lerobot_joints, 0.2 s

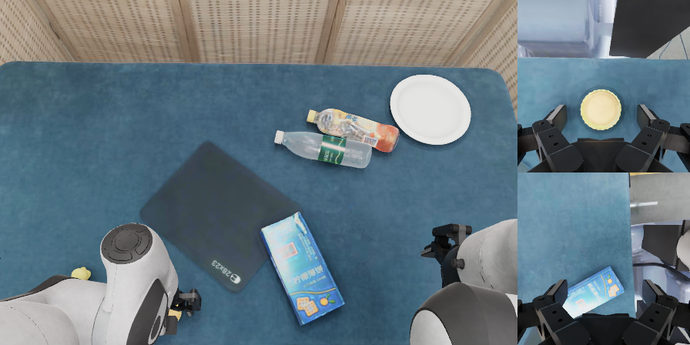R joints 1 -40 -1 -154 0 112 44, 323 -248 293, -3 1 -100, -100 -1 3, 85. L joints -35 0 20 -171 -15 156 126, 237 179 20, -26 -3 -97, -14 99 0, 80. Camera 250 8 867, 35 3 -94, 13 -99 2
{"right_j1.pos": 0.8, "right_j2.pos": -40.1, "right_j3.pos": -0.8, "right_j4.pos": -154.3, "right_j5.pos": 0.2, "right_j6.pos": 112.3, "right_j7.pos": 44.4, "right_grip.pos": 100, "left_j1.pos": -34.9, "left_j2.pos": 0.3, "left_j3.pos": 19.5, "left_j4.pos": -170.8, "left_j5.pos": -14.6, "left_j6.pos": 156.3, "left_j7.pos": 125.7, "left_grip.pos": 94}

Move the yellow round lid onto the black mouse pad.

{"right_j1.pos": 0.8, "right_j2.pos": -40.1, "right_j3.pos": -0.8, "right_j4.pos": -154.3, "right_j5.pos": 0.2, "right_j6.pos": 112.3, "right_j7.pos": 44.4, "right_grip.pos": 100, "left_j1.pos": -34.9, "left_j2.pos": 0.3, "left_j3.pos": 19.5, "left_j4.pos": -170.7, "left_j5.pos": -14.8, "left_j6.pos": 156.3, "left_j7.pos": 125.9, "left_grip.pos": 47}
